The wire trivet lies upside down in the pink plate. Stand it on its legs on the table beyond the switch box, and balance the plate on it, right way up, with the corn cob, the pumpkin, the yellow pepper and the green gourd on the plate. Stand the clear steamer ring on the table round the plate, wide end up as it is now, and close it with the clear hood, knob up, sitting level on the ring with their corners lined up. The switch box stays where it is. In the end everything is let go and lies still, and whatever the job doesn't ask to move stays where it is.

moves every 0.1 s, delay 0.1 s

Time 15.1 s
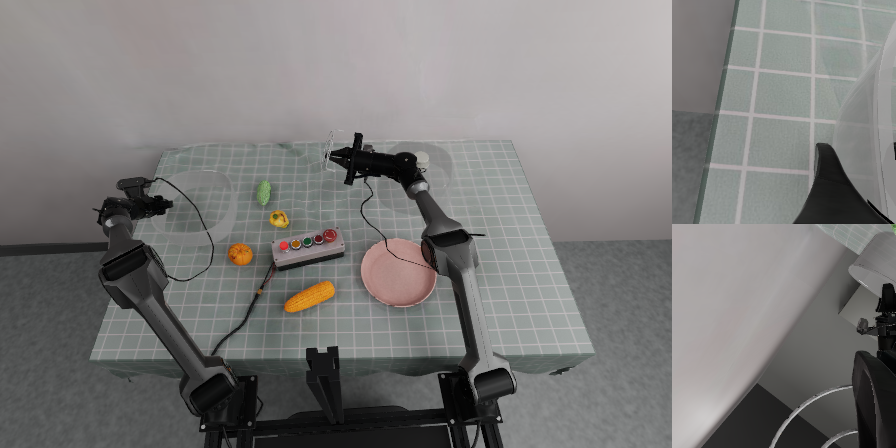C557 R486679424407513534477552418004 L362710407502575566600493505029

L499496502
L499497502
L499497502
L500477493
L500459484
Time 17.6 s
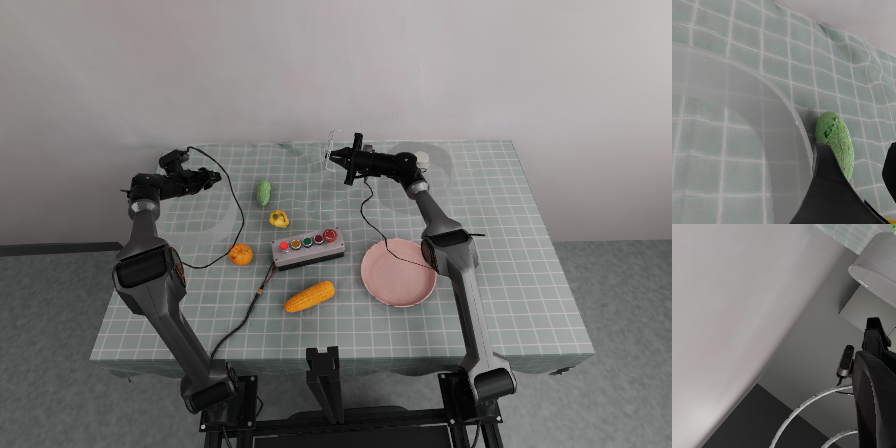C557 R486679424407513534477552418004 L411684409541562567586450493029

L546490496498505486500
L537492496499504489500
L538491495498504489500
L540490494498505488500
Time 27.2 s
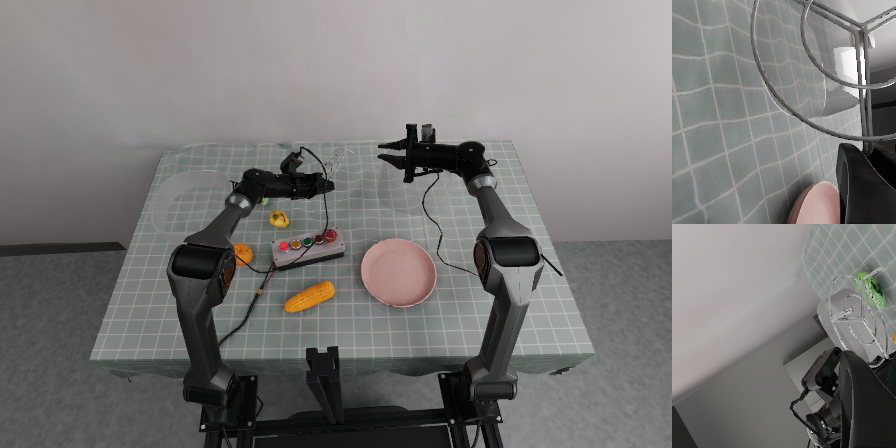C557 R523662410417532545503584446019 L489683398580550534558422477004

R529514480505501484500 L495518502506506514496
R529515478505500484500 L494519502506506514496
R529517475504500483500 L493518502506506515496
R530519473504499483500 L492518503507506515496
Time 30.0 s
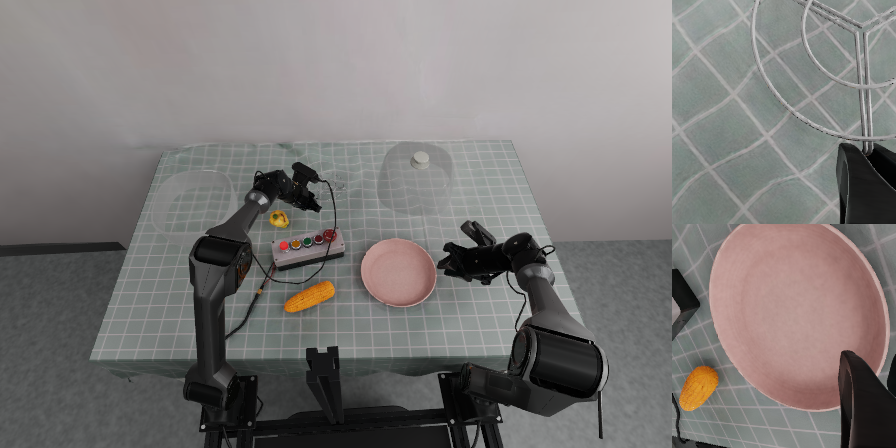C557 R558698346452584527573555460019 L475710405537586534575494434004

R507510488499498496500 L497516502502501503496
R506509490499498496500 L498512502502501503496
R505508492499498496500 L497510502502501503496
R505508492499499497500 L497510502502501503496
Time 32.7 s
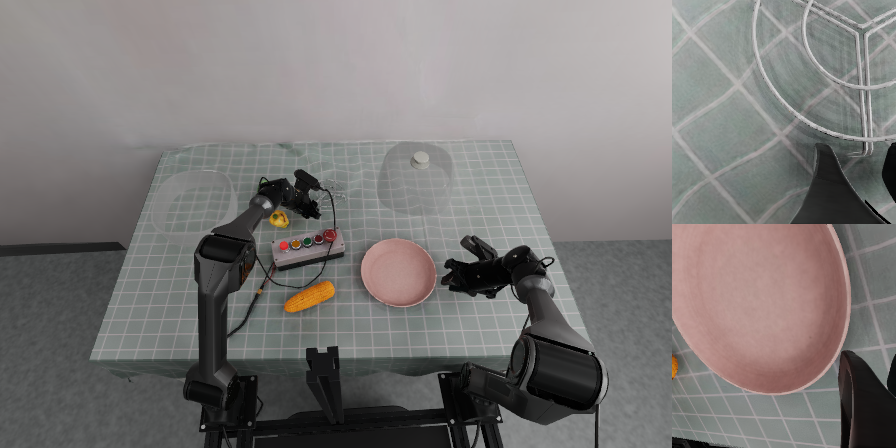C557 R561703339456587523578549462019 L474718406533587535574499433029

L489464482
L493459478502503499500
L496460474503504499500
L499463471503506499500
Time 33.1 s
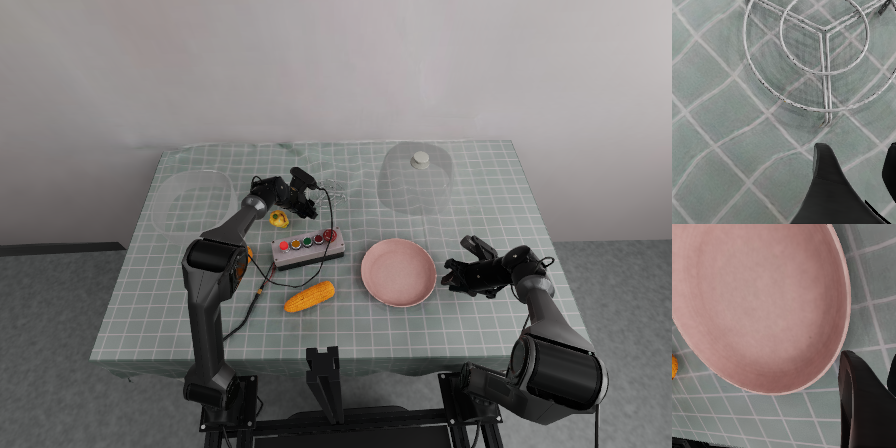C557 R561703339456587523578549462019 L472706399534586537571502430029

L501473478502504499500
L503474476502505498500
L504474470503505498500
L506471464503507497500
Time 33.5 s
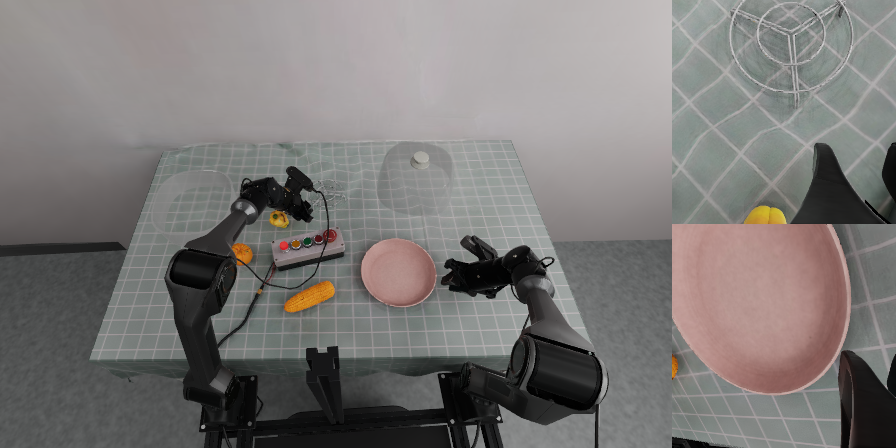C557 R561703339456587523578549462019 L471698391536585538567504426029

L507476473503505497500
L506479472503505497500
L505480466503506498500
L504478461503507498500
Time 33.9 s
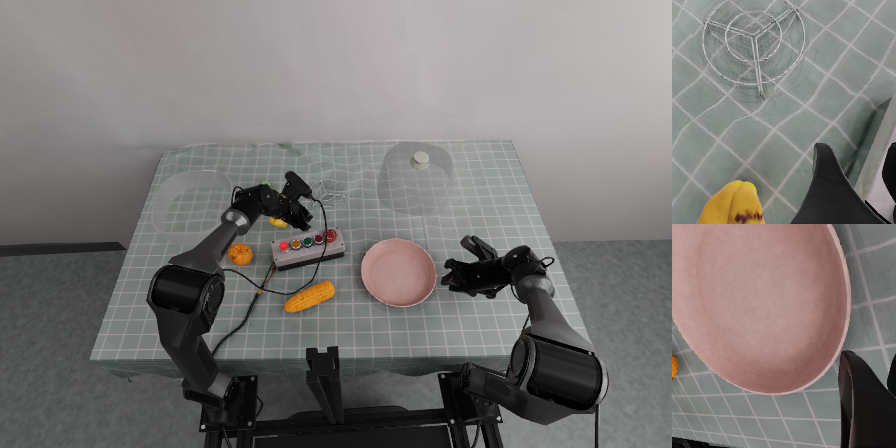C557 R561703339456587523578549462019 L472691381540584538562506422029

L504482471503505498500
L503486470503505498500
L503490463502506498500
L502490457502507498500
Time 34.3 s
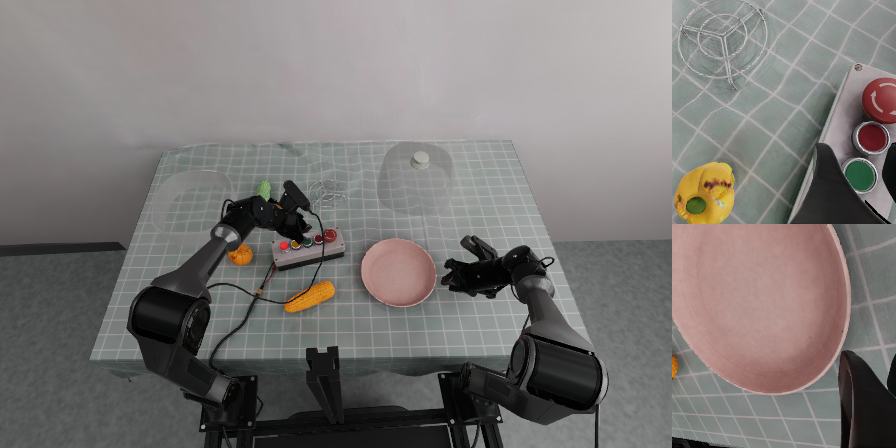C557 R561703339456587523578549462019 L472687372542582538557508418029

L502490469502505498500
R497505501 L501496470501504498500
R494511503 L500503465499504498500
R492515504 L499507458498505498500
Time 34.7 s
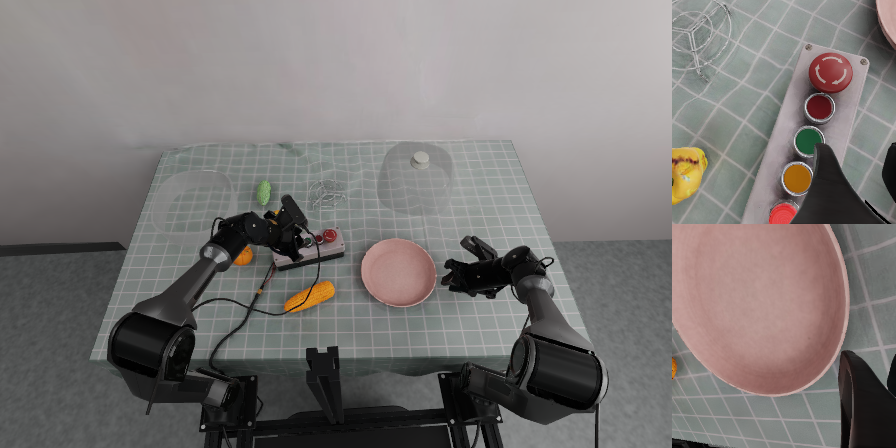C557 R561705339457588522579548462019 L472686358545582536551509415029

R493511504 L500504469499504499500
R492511505 L499507472498503499500
R490513506 L498512469497503499500
R489515506 L497517465496503500500
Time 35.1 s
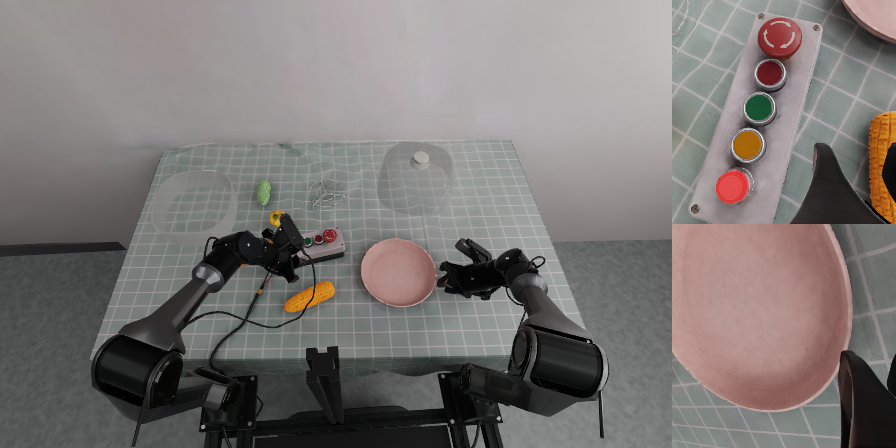C557 R559709340457588522579548462019 L471689349546583532547508412029

R491512505 L499513473496503499500
R492510505 L499511478497502499500
R492509504 L499509481497501499500
R493508504 L498509482497501499500
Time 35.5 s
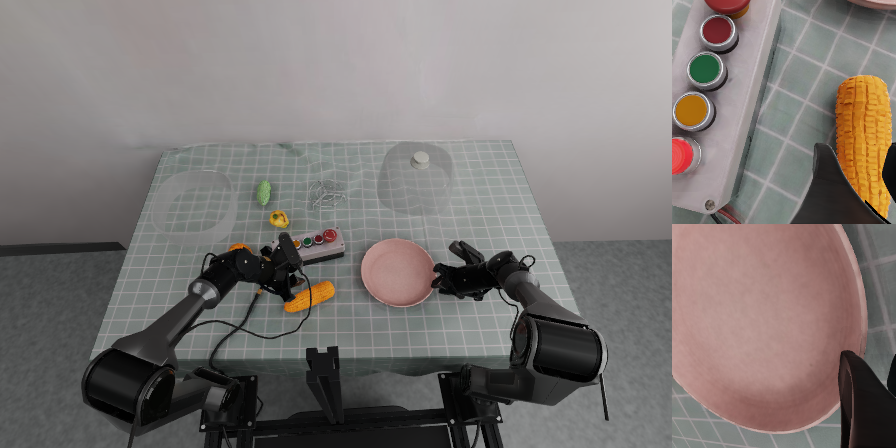C557 R557713341457588522579548462019 L469695340546585526544504410029

R494506503 L499507485497501499500
R494505503 L500505487
R495504502 L500504490498500499500
R495503502 L500503491
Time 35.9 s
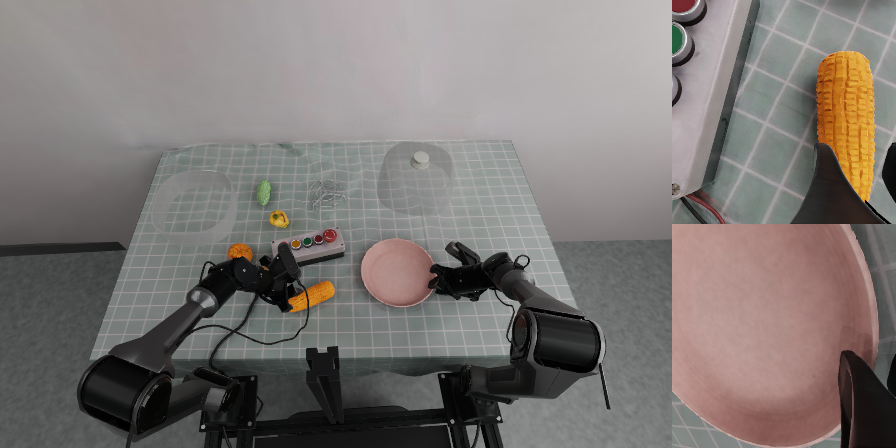C557 R555716342457588522579548462019 L468698335546586523542502409029

R495503502 L501503492498500499500
R495503502 L501502492
R496503502 L501502492
R496502501 L501501494
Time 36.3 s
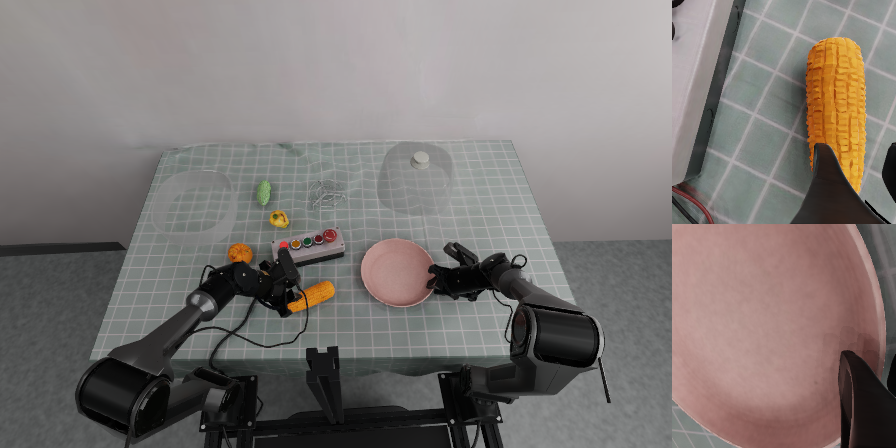C557 R555717342457588522579548462019 L468700332545587521541500409029

R497501501 L501500496
R497500501 L502498498
R497499500 L502498499
R497499500 L502497499
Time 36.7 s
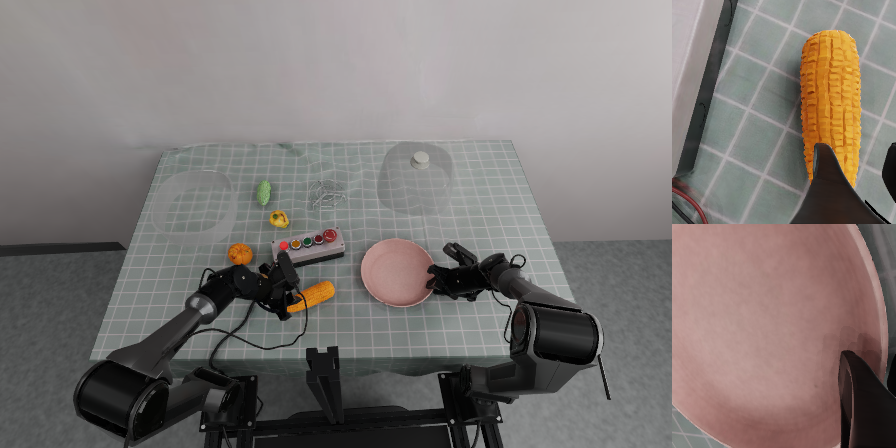C557 R555718342457588522579548462019 L467700331545587521541500409029

R497499500 L502497499
R498499501 L502498499
hold
hold
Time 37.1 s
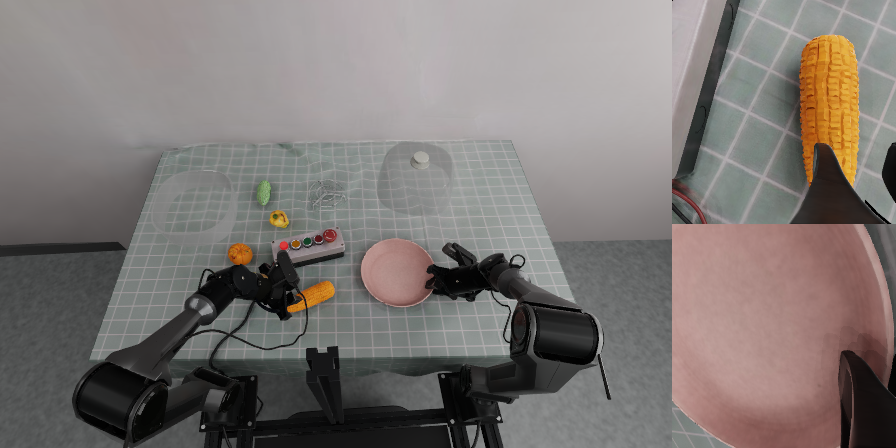C557 R554717342457587522579549462019 L468700331546586522542500409029

hold
hold
R500499500501500500481 L500500500499500500540
R500499500501500500481 L500500500499500500540
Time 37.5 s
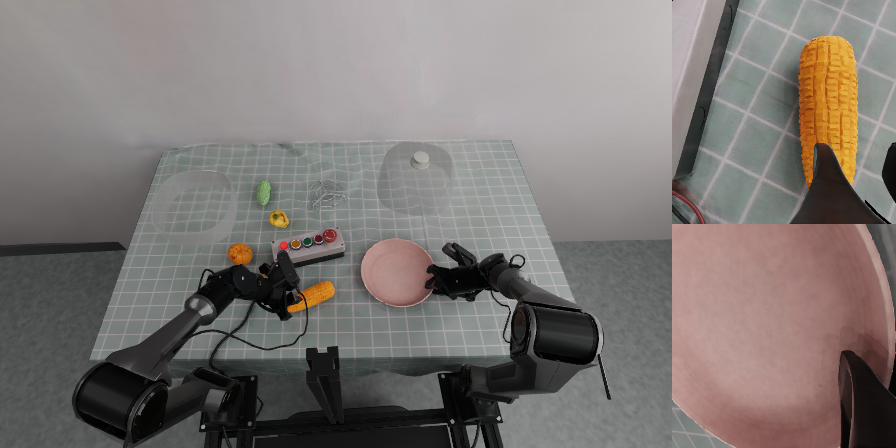C557 R554717342457587523578549462006 L468700331547586522542500409043

R500500500500500500494 L500500500499500500529
L500500500499500500510
hold
hold
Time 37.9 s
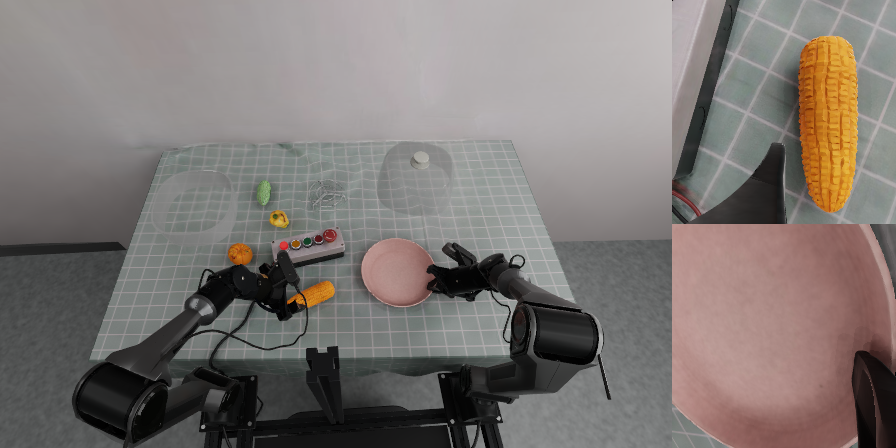C557 R554717342457587523579549462005 L468700331547586522542500409072

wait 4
R500485504501500500496
R500471508502500500496
R500462511503500500496
R498461519502500500496
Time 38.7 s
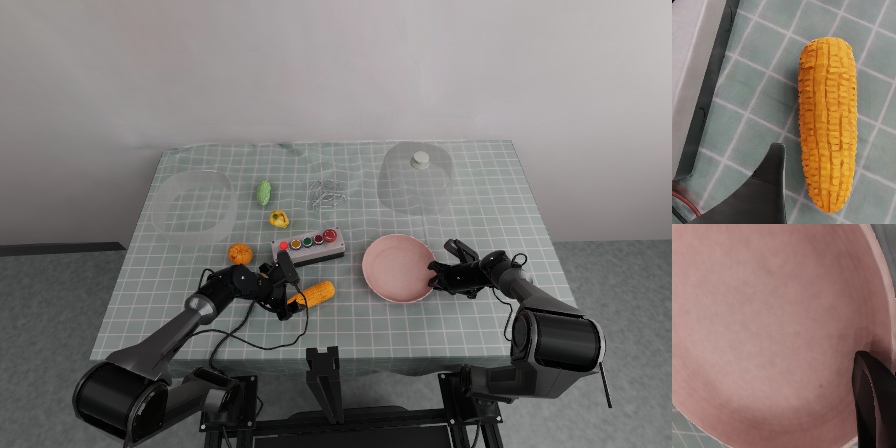C557 R555711345458587525578549461005 L468700331547586521542500409072

R496464525501500499496
R495466530
R493472534501500499496
R491478536500501499496
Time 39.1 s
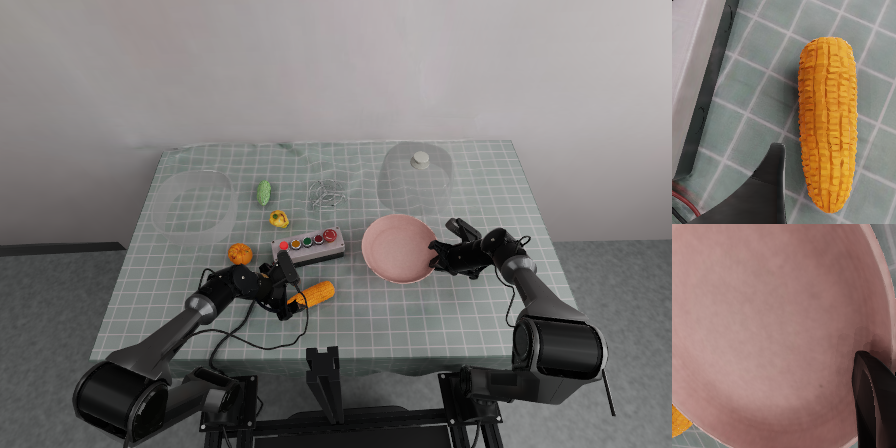C557 R553701354459587528578549461005 L468700331547586521542500409072

R490482537
R488484538499502499496
R486484538
R484485538499502499496
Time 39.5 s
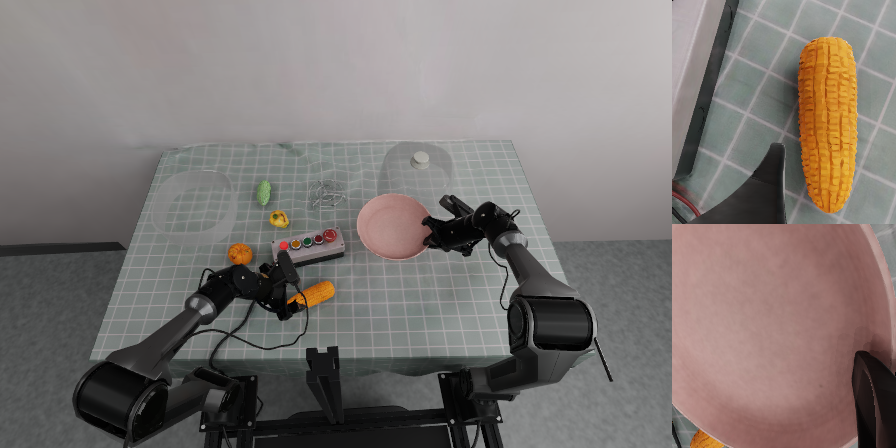C557 R550696367460587528577548459005 L468700331547586521542500409072

R481486537500502499496
R479488537500503499496
R477489536500503499496
R475491535499503500496
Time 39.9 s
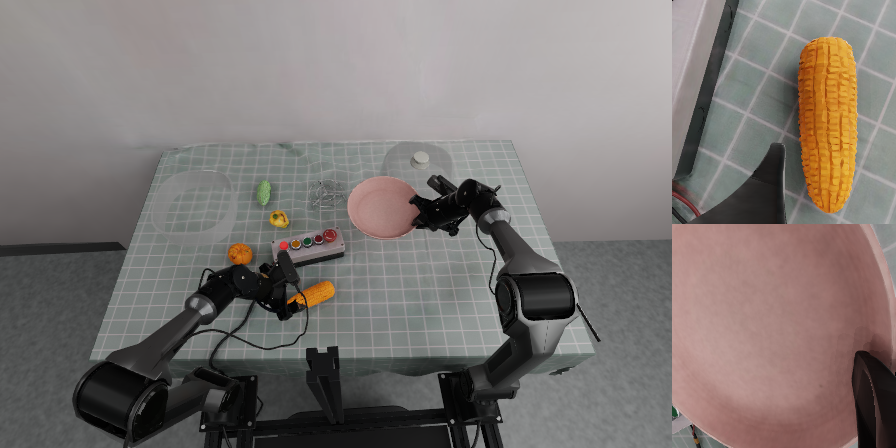C557 R543693380462588529576548456005 L468700331547586521542500409072

R473492534499503500496
R471493533499504499496
R481495522
R479497519500503499496
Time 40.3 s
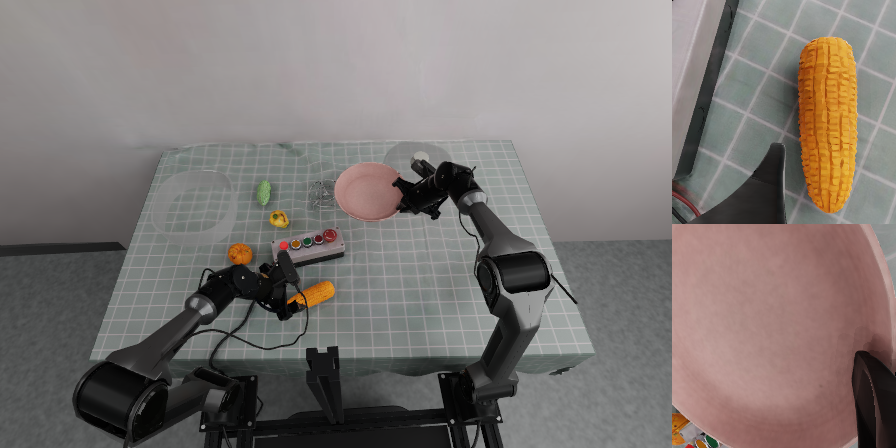C557 R535692389463588529575547453005 L468700331547586521542500409072

R474498521500503500496
R468498526500504500496
R476497518
R475499515500503500496 L504506502
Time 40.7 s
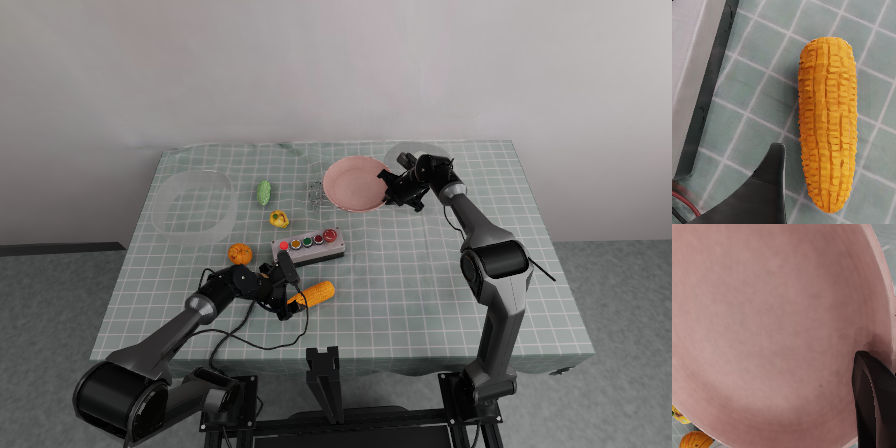C557 R524693397464589529573546449005 L468700331547586521542500409072

R471501515500504499496 L507512504
R465502519501505499496 L510516505
R474501513501504500496 L508511504
R475504509500504500496 L508514503
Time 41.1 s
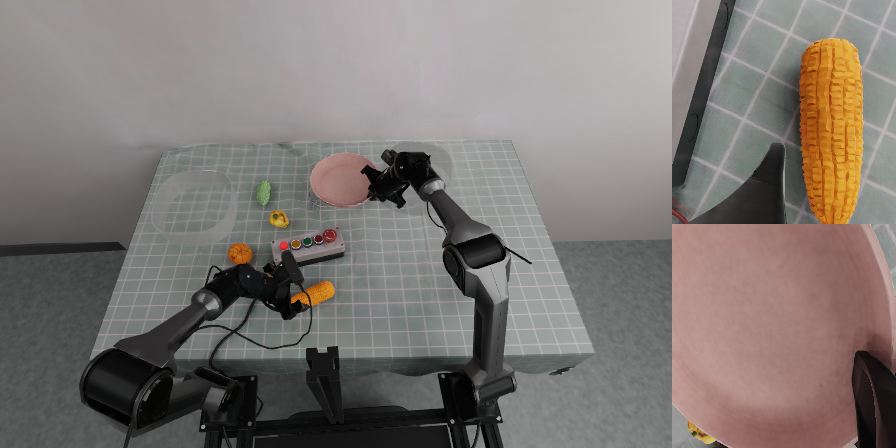C557 R514696401465589529570545445005 L470703333547586520542498409072

R472507509500504500496 L510518503
R471509511501505500496 L511522504
R476507507501503500496 L508517503
R485509505 L506514503
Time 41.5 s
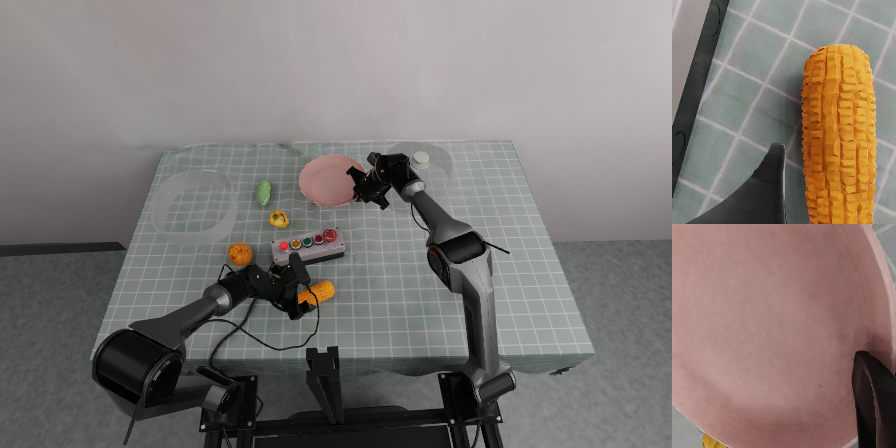C557 R505701403467590528568544441005 L474709334547586520542498409072

R492509505 L505512502
R495509507503501500496 L505512501
R496510505503501500496 L504511500
R496509504 L502510500
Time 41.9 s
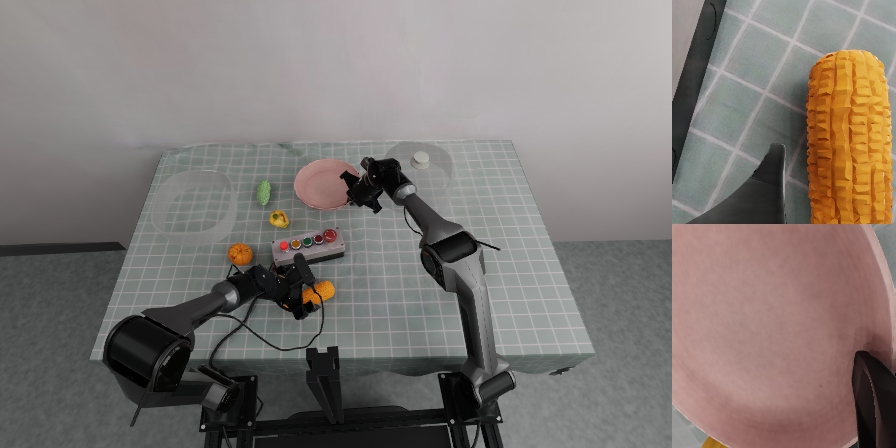C557 R503705403467590529567544440005 L476711335547586520542498409072

R497508503 L502508499
R497505504 L501507499
R498505504 L501507499
R498505504 L501508499
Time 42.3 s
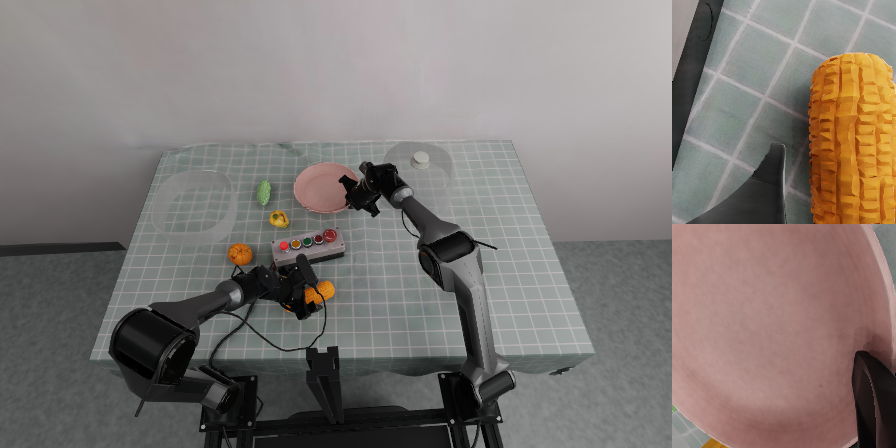C557 R503709403467590529567544440005 L477713336547586521542499409072

R498504503 L501507499
R498503502 L500505498
R499502501 L499504498
R500502501 L499503497
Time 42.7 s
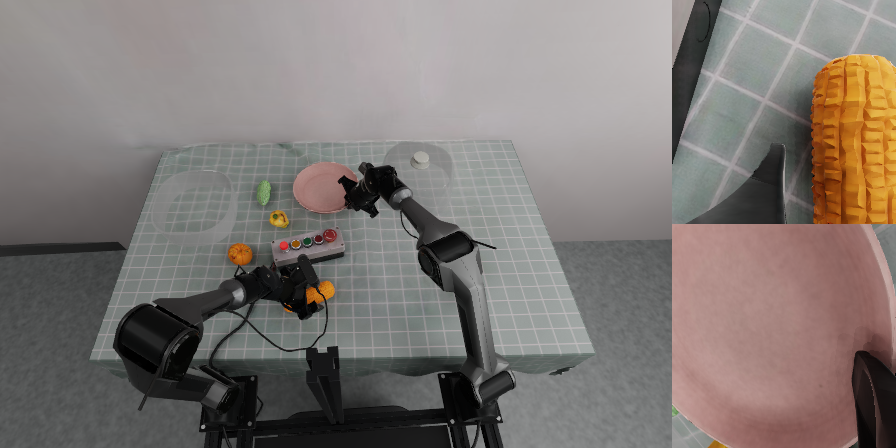C557 R502709404467589531566545440005 L477714336547586521542499409072

R500502501 L498503497
L498503497
L499502498
hold
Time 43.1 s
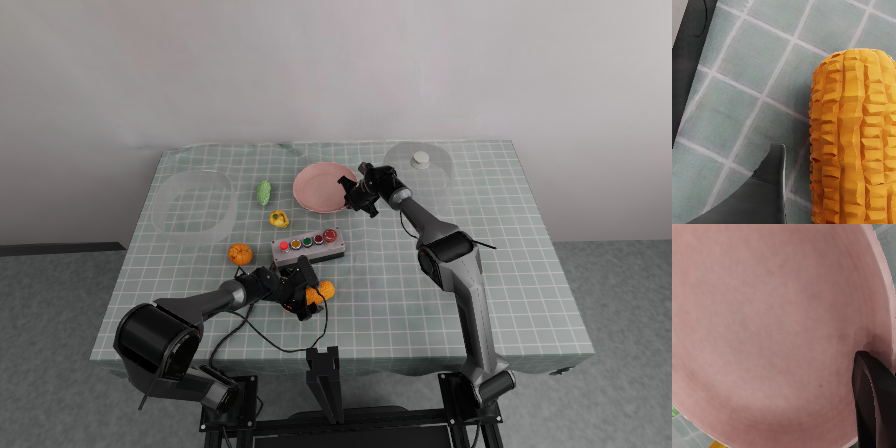C557 R502710404467589531566546440005 L477715336547586521542499409072

hold
hold
hold
R501501500500500499514 L500500500500500500460
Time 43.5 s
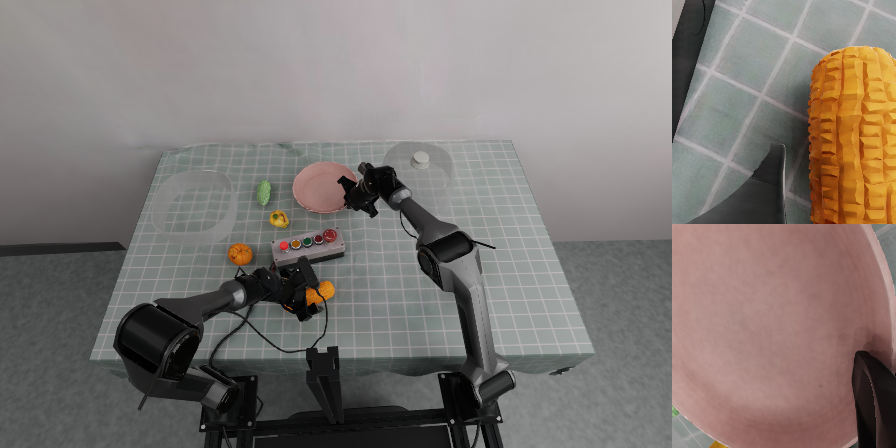C557 R502710404467589531566546441005 L477715335547586521542499409072

R501501500500500499514 L500500500500500500460
R501500500500500500510 L500500500500500500460
L500500500500500500460
L500500500500500500460
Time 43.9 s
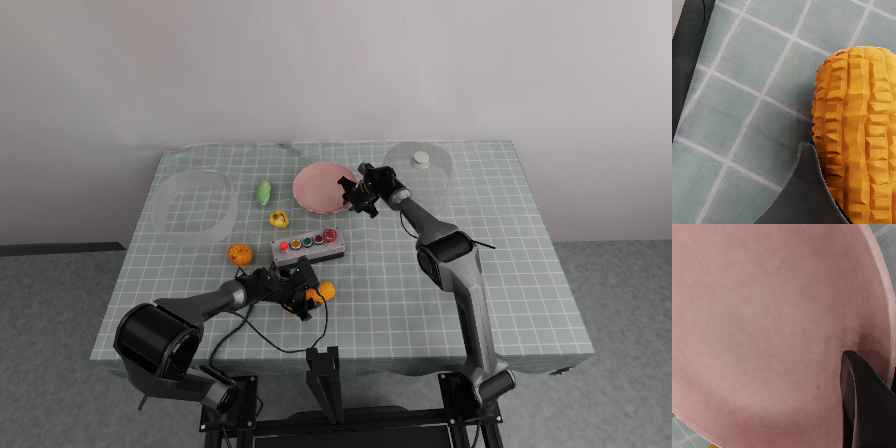C557 R502710404468589531567545441017 L477715335546586521542499409045

L500500500500500500460
hold
R505484498501500501500
R510471495503499501500
R513461493504499501500
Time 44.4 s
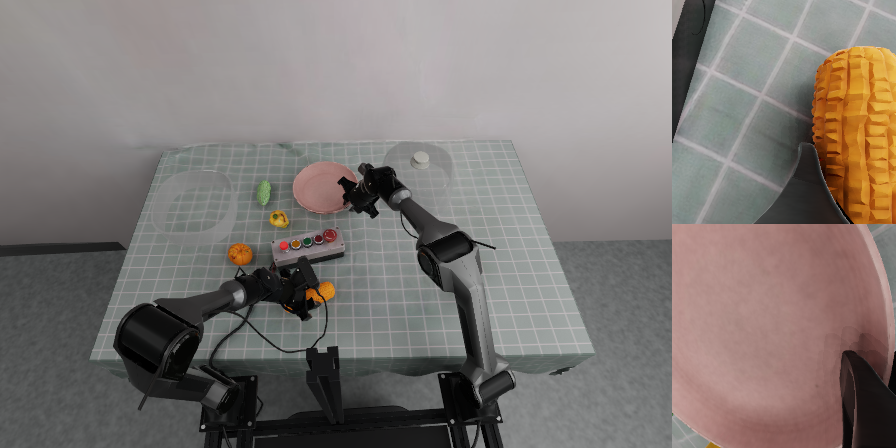C557 R502708403467589532568546442017 L477715335546586521542499409044

R513457503510497501500 L500480500
R513459515516496502500 L500459501
R512467521519496501500 L502451510500498500490
R510473523520497501500 L504453517
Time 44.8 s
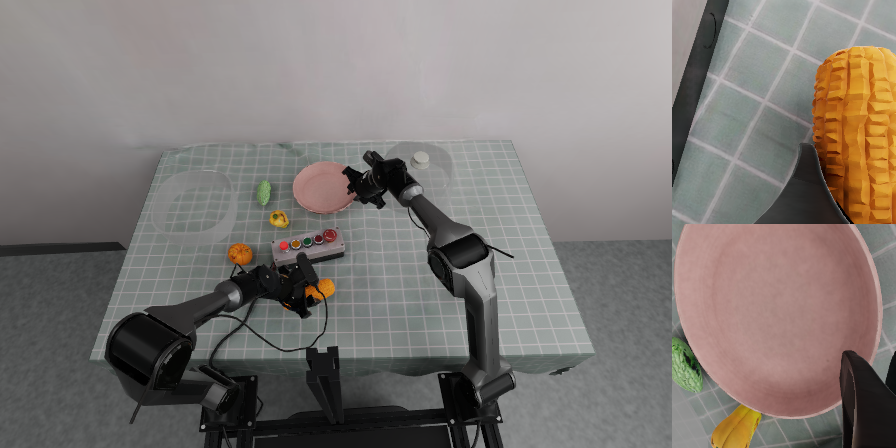C557 R506696405465584541569553451017 L477709336547586521543499410044

R508477521518497501500 L505460520500497500490
R509479519517497500500 L506468528501496499490
R511480518517497499500 L506475535501495499490
R512480517517498499500 L507480539501494499490
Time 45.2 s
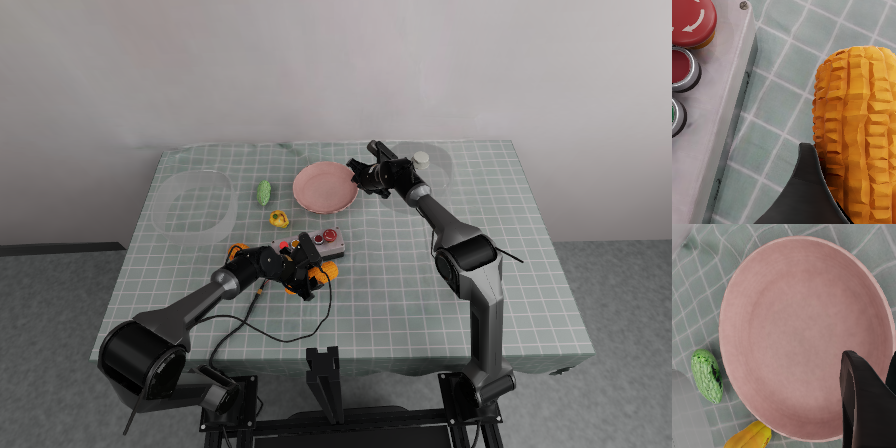C557 R508690411463575555571561465017 L480697343547585522544499410044

R515483516518498497500 L506485542500493500490
R517485515518499496500 L505487543501493500490
R518487514517499496500 L504488543501493500490
R519488512517499495500 L502488544501493499490
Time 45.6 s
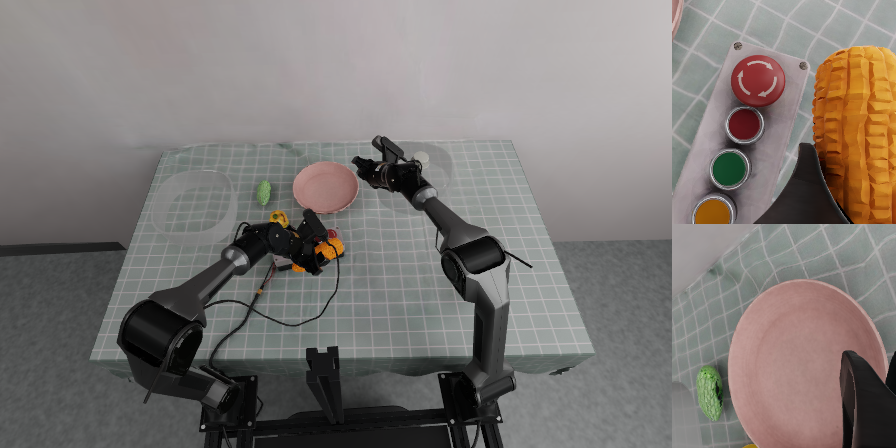C557 R513687416464565567575563480017 L484692357546585526551499414044

R521489510517499493500 L501489545501493499490
R521489509517500493500 L501490545501493499490
R523490508517500493500 L500491545501493499490
R524491507516501492500 L498492546501493500490
